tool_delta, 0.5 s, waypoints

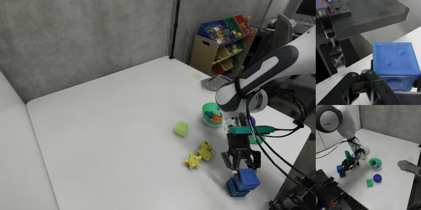R 332 547 233, 5 48 -88, -100 2 -4, 49. Camera 655, 2 67 75, 100 -4 0

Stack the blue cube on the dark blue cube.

R488504504498498499460
